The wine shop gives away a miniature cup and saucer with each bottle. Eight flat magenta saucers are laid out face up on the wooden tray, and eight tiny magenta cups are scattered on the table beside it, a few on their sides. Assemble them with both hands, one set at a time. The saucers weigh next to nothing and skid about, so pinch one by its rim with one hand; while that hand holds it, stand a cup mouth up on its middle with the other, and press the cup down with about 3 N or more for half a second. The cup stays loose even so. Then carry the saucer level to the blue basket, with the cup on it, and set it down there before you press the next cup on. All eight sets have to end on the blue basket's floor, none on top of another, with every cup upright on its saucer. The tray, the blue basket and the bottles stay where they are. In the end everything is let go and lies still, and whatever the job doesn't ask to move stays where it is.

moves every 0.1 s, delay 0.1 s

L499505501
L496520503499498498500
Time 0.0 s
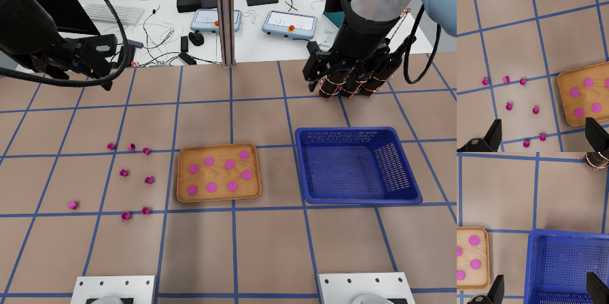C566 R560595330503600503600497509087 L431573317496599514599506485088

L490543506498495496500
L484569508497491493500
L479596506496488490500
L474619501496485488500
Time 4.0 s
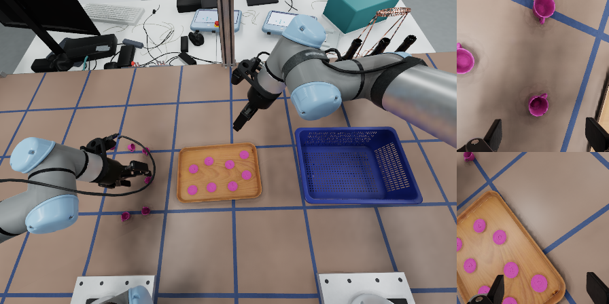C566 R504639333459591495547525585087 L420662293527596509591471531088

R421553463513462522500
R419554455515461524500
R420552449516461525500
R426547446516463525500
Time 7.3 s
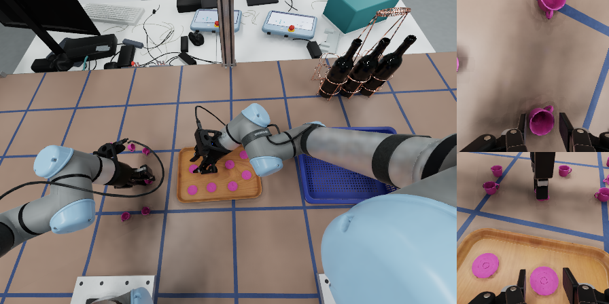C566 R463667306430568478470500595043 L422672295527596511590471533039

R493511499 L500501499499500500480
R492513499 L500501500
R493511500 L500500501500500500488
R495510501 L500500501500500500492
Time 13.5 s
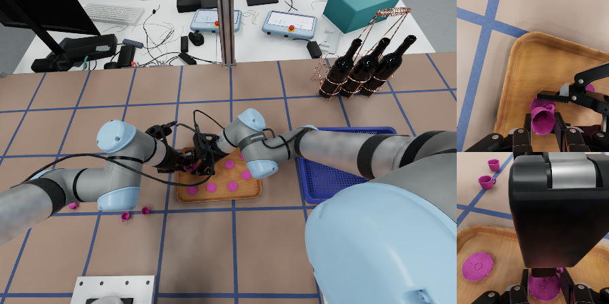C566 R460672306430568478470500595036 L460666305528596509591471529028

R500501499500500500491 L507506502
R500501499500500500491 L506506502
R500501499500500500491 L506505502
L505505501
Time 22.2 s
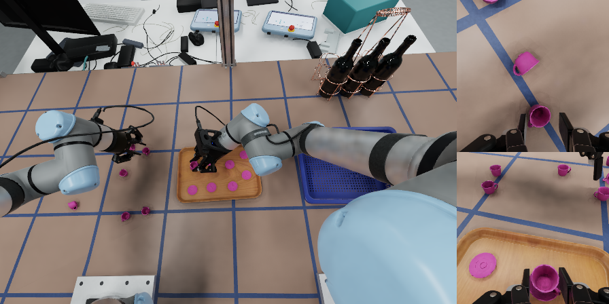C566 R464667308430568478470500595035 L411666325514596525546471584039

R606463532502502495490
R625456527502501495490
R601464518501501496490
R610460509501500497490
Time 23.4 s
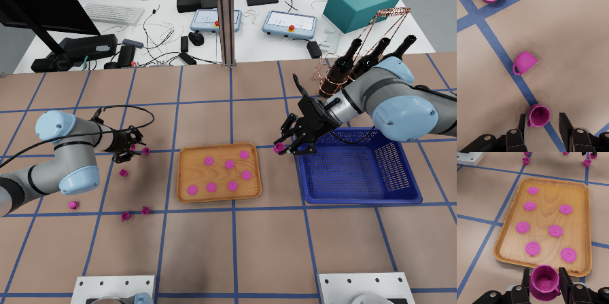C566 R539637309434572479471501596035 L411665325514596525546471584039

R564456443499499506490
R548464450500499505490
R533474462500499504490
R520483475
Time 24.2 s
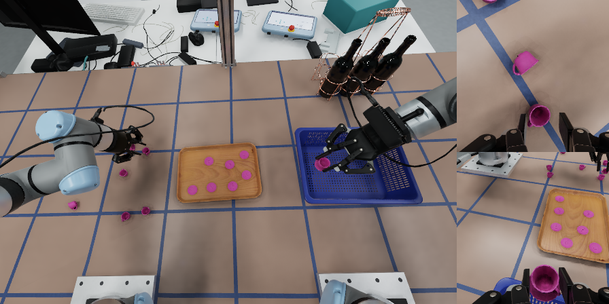C566 R560623291430568477470500595035 L411665325514596526546471584039

hold
R502507501
R507525504
R513551508
R519578508
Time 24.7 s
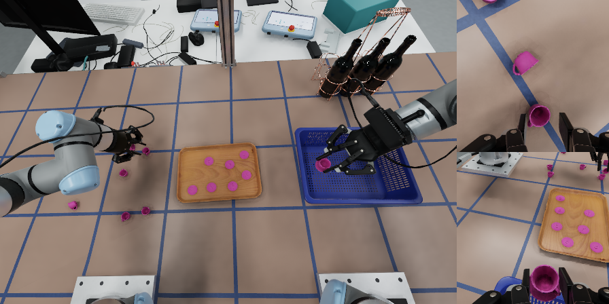C566 R560624291430568477470500595035 L411665325514596526546471584039

R522600506
R522612500
R519612493
R515601488
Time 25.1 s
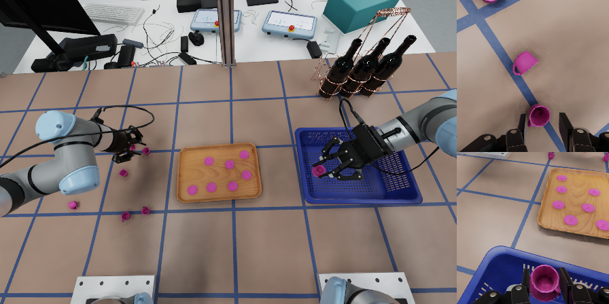C566 R565647293430568477470500595035 L411665325514596526546471584039

R510579487
R506552490
R503531493
R501516497
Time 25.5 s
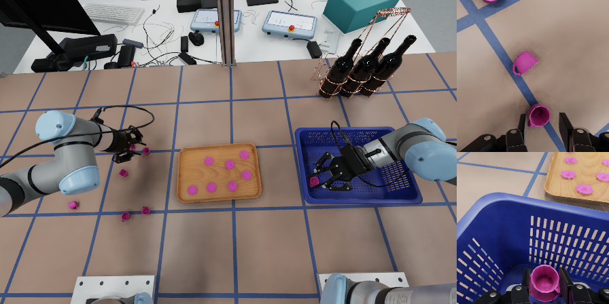C566 R568667290430568477470500595035 L411665325514596526546471584039

R500508499
R500504500
R500502500
hold
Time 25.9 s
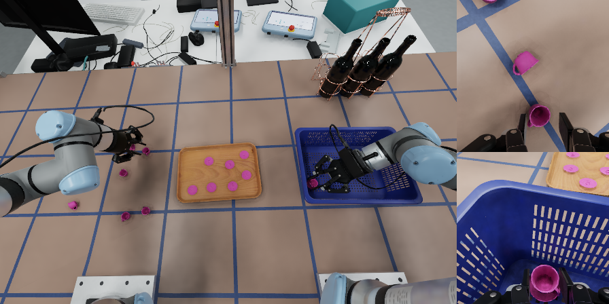C566 R569669290430568477470500595035 L411665325514596525546471584039

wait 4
R499503500 L501505500500499500500
R499506499 L502509501500497500500
R499506499 L502515503
R499505499 L503520503
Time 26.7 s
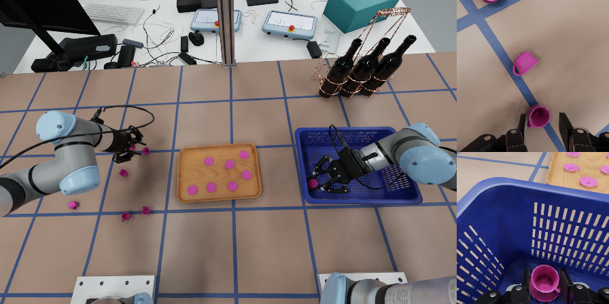C566 R569670290430568477470500595035 L411666326514596526546471584039

R500503500 L504522504
L503519504
R500501500 L503514503
L502509502
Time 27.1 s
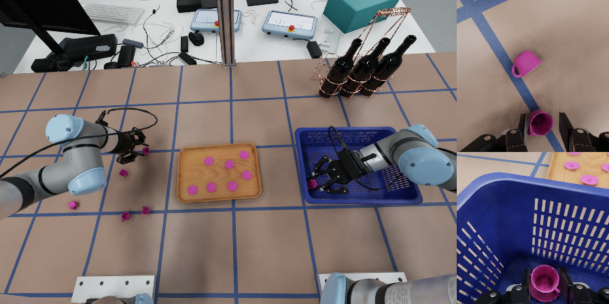C566 R568671289430568477470500595035 L412671327513596526544471585039

R500500500500500500514 L501505501
R500500500500500500509 L501503501
R500495500500500500509 L501502501500500500480
R500490500500500500509 L501501500500500500480
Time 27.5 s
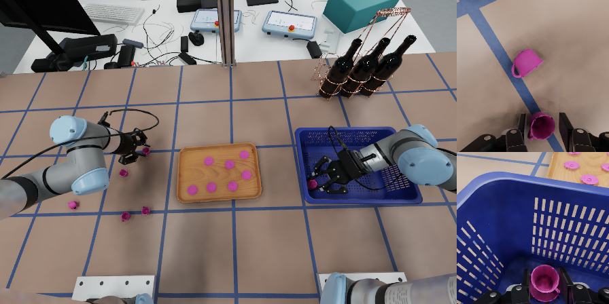C566 R568672289430568477470500595035 L412672327513596526544471585039

R500490500500500500508 L500501500500500500480
R501487501 L500500500
R503486502 L500499500500500500489
R504487502 L500499500500500500492
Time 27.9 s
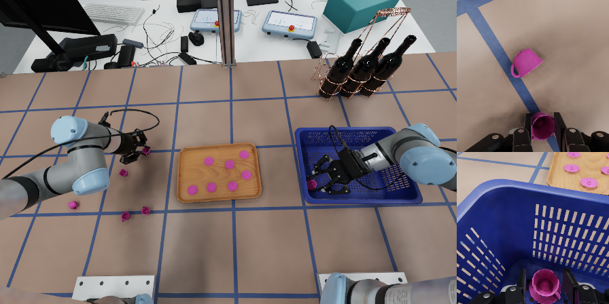C566 R568670289430568477470501595044 L412673327513596526544471585027

R505485503 L500494500500500500492
R507483503 L500490500500500500492
R507481503 L500485500
R508479503 L500481500
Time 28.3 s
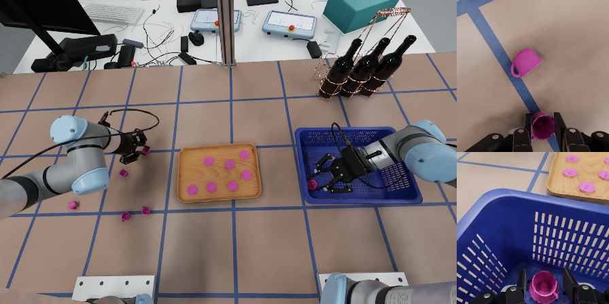C566 R569666289430567477470501595043 L412672327513596526544471585027

R508478503 L500479500
R508478503 L500479500
R507483503 L500483500
R505488502 L500488500
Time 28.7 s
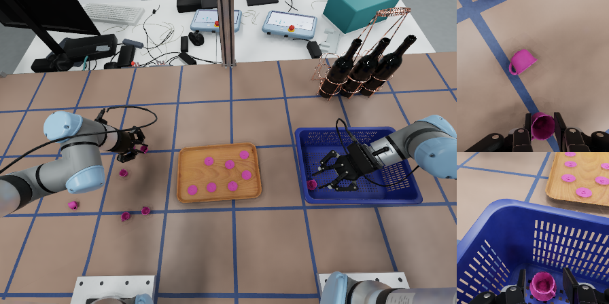C566 R571661290430567477470501595043 L412668327513596526544471585027

R503493502 L500493500
R502496502 L500496500
R502498501 L500497500
R502498501 L500498501
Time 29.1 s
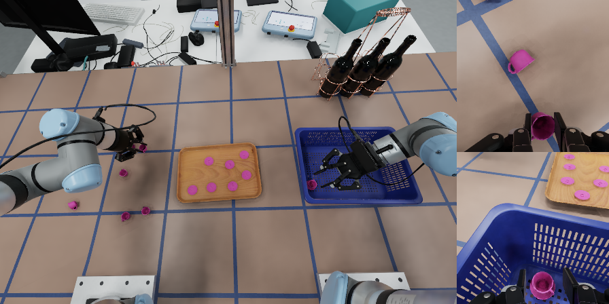C566 R571659290430567477470501595043 L412666327513596526544471585027

R501499501
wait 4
R492484504
R472448510500497500500
R450411511500494500500
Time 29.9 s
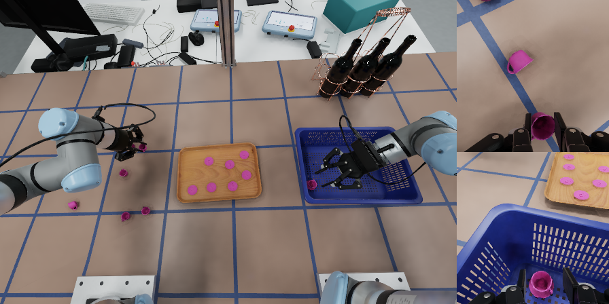C566 R571658291430568477469500595043 L412665327513596526544471585027

R443401508500494500500
R453419504500495500500
R467445500500497500500
R481469499
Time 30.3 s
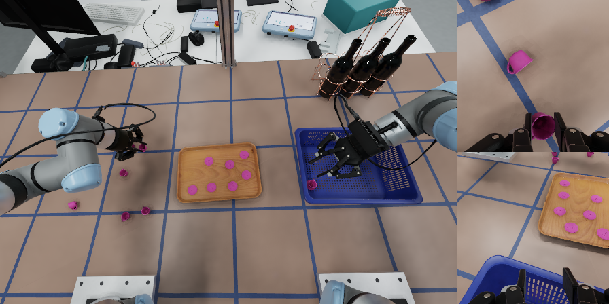C566 R560638293431568474465500594043 L412665327513596526544471585027

R490485499
R495493499
R498497499
hold
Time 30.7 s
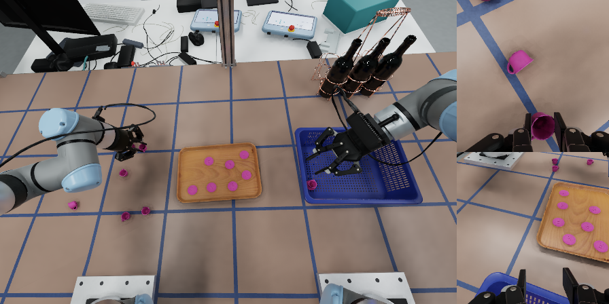C566 R557632293431568474464500593043 L412665327513596526544471585027

hold
hold
R493508505500499500500
R472527517500496500500
R441554528500492500500
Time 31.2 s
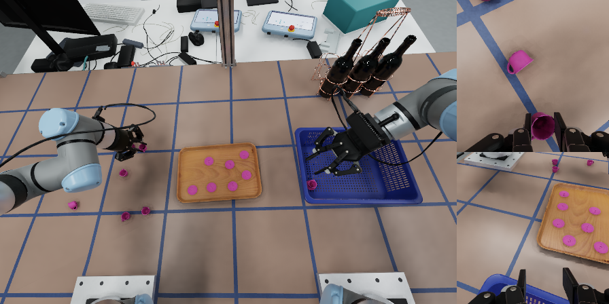C566 R556632293431568474464500593043 L412665327513596526544471585027

R406581533500488500500
R416571527500489500500
R397583518500488500500
R422562509500491500500
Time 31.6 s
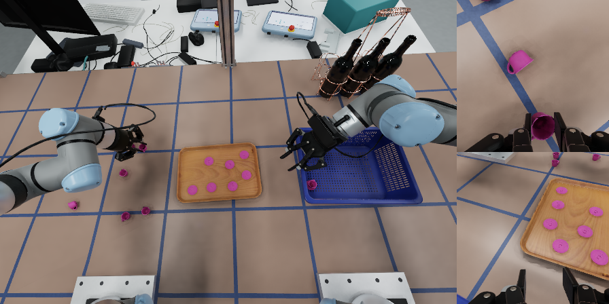C566 R539647300434568468457500590043 L412665327513596526544471585027

R415566501499491500500
R426557496499492500500
R444543495499494500500
R463529495500496500500
